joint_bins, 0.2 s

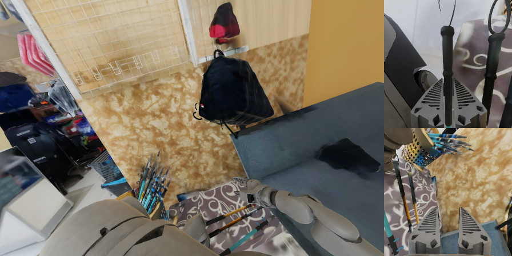R joints -34 -20 -52 -97 -43 -2 32, 487 225 536, 41 77 -48, 58 18 79, 66. L joints 65 26 13 -83 -153 -54 48, 198 339 180, -8 -5 -100, 57 81 -9, 27. Base. Head 35 27. Camera 16 44 1153, 73 57 -38, 51 -82 -26

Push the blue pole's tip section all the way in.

128 128 128 128 128 128 128 141 128 131 131 126 123 126 126 0 128 128 128 128 128
